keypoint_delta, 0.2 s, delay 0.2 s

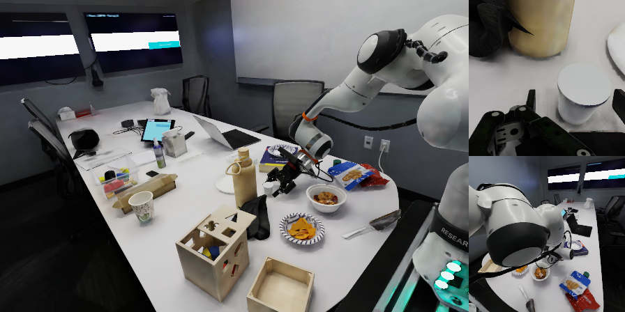R 95 572 834, -81 50 -30, -36 -4 93, 81. Camera 594, -4 42 91, 100 10 0

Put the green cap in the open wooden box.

R507507497501495499502501490
